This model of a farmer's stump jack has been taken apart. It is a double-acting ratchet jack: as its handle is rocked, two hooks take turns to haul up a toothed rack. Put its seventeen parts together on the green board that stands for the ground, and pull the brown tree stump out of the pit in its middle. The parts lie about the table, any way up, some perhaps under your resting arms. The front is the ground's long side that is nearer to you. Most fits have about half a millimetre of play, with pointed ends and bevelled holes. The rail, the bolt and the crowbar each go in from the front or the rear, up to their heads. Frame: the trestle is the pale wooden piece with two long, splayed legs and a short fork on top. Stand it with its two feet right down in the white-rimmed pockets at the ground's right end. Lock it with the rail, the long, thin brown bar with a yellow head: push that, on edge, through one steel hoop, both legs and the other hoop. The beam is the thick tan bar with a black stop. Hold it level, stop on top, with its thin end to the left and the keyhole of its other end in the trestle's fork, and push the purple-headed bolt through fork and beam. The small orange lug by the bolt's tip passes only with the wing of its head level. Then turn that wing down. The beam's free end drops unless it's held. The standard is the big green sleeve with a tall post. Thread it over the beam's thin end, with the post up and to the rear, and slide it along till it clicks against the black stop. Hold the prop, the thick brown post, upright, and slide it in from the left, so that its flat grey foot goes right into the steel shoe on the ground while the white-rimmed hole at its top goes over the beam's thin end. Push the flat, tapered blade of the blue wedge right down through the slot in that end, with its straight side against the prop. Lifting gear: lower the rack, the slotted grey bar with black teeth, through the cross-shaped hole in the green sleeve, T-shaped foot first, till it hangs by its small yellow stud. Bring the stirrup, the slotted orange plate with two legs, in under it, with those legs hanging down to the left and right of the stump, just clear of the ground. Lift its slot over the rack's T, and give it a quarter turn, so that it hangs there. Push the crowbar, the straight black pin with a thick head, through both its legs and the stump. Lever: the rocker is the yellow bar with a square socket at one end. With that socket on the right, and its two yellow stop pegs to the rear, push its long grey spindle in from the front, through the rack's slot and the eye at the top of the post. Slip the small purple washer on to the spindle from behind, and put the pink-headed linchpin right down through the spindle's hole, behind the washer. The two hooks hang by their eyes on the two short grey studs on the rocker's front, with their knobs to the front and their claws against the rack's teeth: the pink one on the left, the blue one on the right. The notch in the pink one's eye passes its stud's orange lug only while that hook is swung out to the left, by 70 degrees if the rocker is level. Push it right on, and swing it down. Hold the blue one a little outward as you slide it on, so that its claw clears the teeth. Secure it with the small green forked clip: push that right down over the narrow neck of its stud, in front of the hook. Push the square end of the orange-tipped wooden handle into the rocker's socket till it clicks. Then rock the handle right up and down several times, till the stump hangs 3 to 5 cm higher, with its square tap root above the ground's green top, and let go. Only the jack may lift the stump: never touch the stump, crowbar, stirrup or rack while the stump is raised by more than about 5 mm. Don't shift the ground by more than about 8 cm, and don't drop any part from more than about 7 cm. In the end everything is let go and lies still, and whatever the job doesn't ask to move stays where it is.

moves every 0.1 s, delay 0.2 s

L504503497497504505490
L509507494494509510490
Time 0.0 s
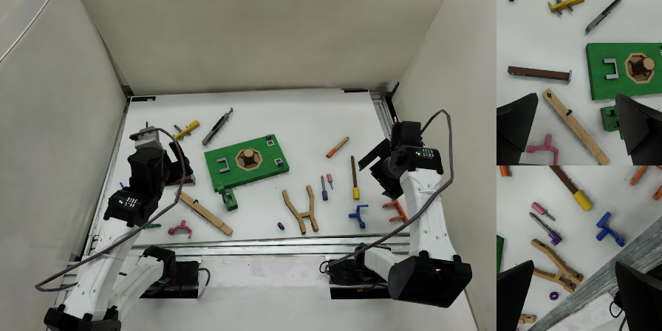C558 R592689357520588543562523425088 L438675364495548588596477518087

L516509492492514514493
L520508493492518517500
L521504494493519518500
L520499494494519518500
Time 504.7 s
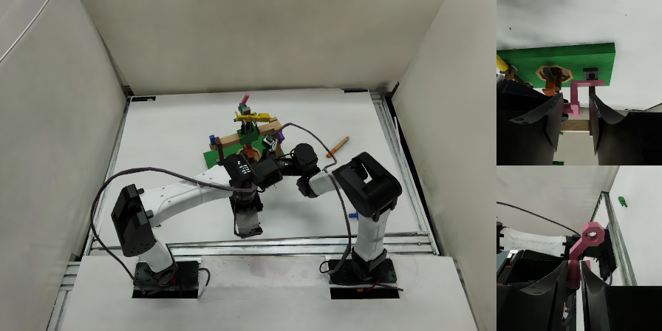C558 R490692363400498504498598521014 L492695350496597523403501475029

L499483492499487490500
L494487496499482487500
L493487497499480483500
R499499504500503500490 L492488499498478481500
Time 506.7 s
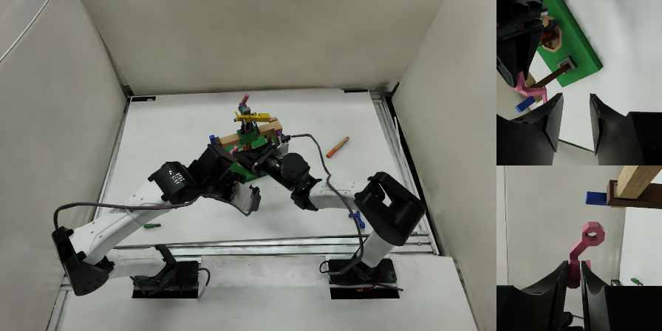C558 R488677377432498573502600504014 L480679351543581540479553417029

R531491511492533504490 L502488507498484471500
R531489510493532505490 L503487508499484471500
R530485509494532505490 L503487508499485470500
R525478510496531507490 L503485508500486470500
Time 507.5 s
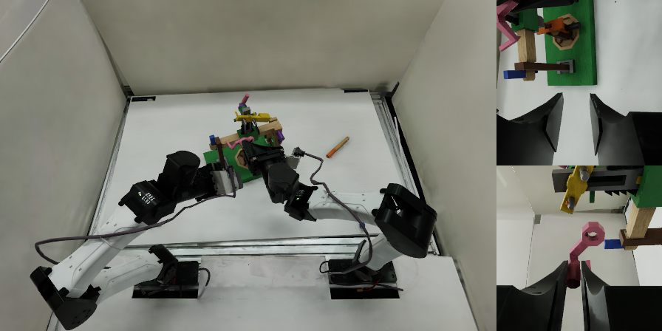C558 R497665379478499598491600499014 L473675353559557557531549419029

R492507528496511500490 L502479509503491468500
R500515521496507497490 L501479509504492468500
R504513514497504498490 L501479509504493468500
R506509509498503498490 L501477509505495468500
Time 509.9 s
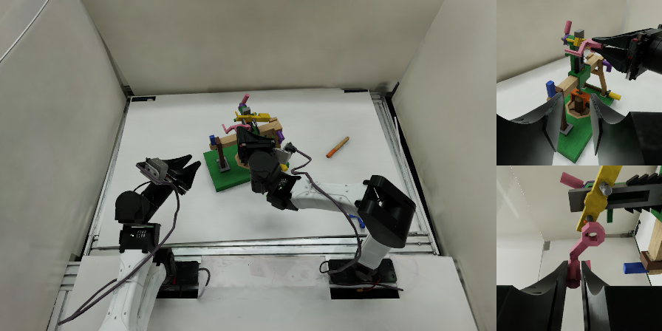C558 R493664387492501600489599498014 L458661360560478577579500438029

hold
hold
hold
hold
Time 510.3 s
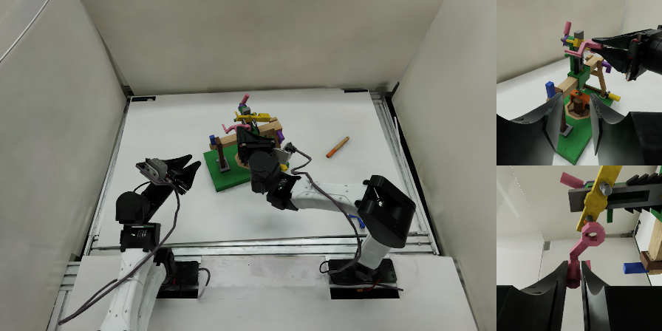C558 R493664387492501600489599498014 L458662360561477576578499438029

hold
hold
hold
R500500502501499500490
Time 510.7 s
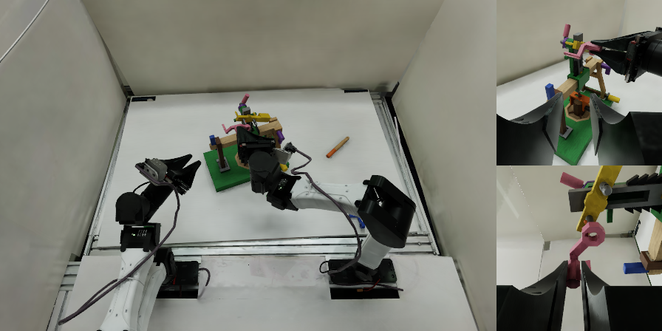C558 R493664387492501600489599498014 L458661360561477576578500437029

R500499503503499500490
R500499503
R500500502
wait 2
R500503500
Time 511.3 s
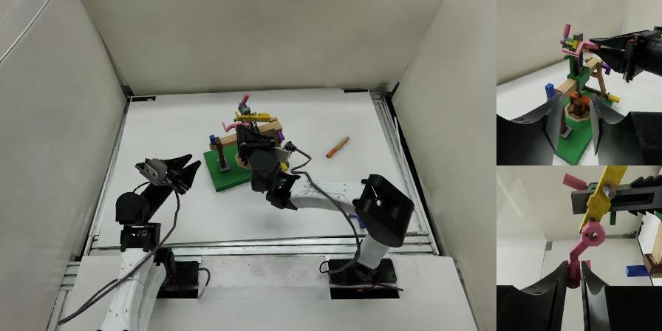C558 R493663388492499600488599500014 L458661360561477576578500437029

R501504500
R501505500
R501504500
R500502500
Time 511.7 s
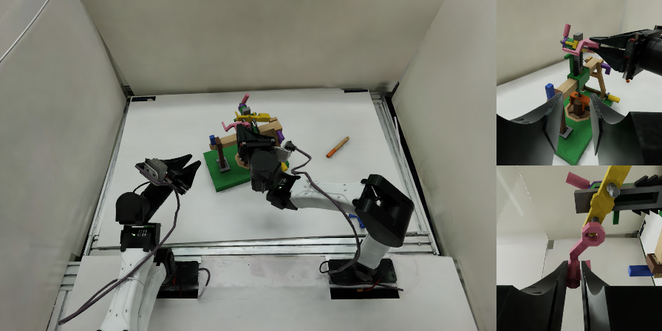C558 R493663388491498600488599501014 L458661360561477576578500437029

hold
hold
hold
R499500501
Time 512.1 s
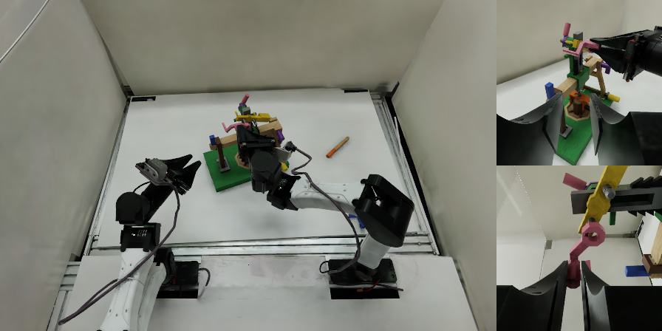C558 R493663388491499600489599500014 L458661360561477576578499437029

R498500502
R498500503
R498499504
R498496505
R498494505
R497493505
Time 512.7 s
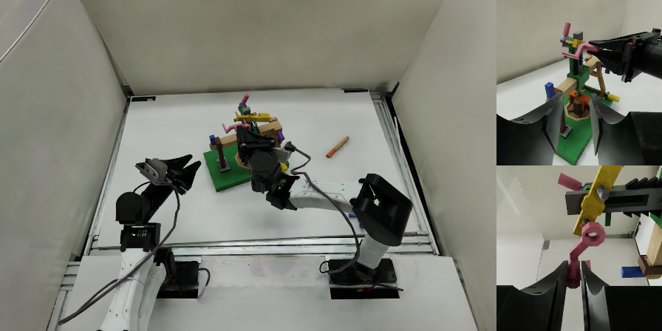C558 R493665389491499600490599500014 L458661360561477576578499437029

R497491505
R497490504
R498489503
R498489502
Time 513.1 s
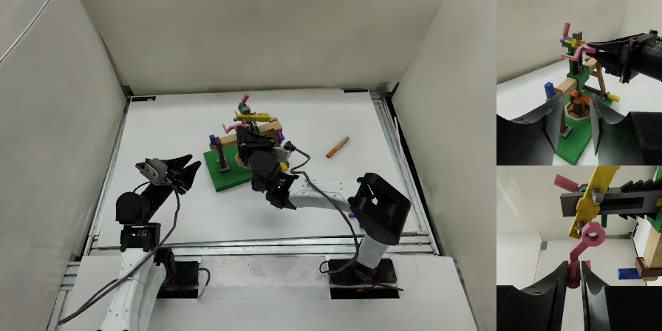C558 R493666390491500600491600499014 L458661360561477576578499437029

R498489502
R498491502
R499495501
hold
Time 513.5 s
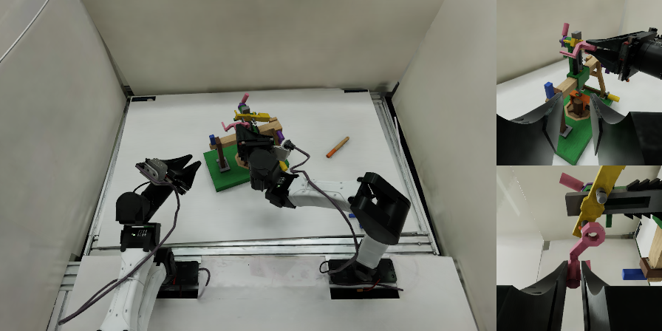C558 R492664390491499600489599500014 L458661360561477576578499437029

hold
hold
hold
R498501502
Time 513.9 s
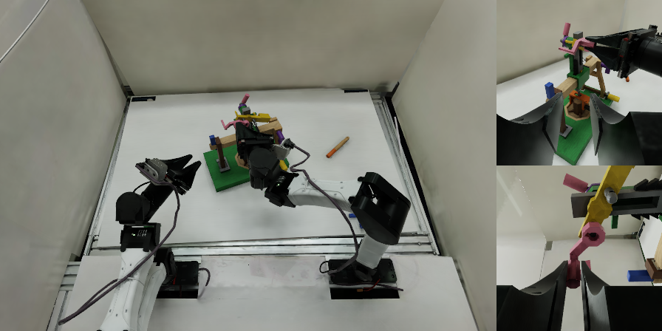C558 R492663391491498600488599501014 L458661360561477576578499437029

R496501504499500500490
R496500507
R496499508
R497499508
R498499508
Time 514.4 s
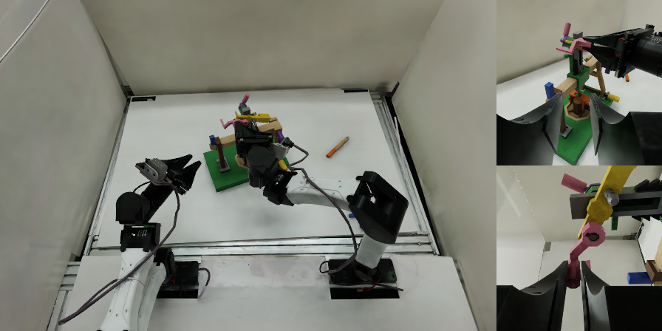C558 R491663392492499600489599500014 L458661360561477576578499437029

R499499506
R499500503
hold
hold
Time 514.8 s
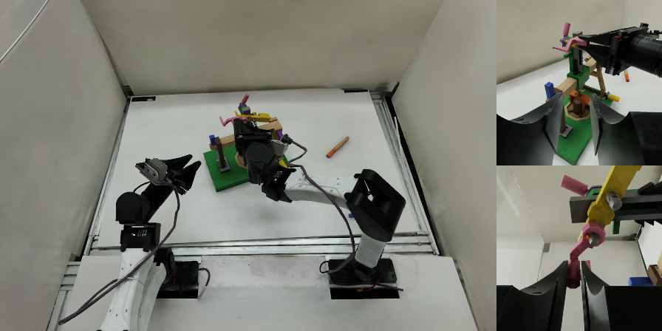C558 R491663394491499600490599500014 L458661360561477576578499437029

hold
hold
R499499499501500497490
R498499497503500493490
R497500496504501490490
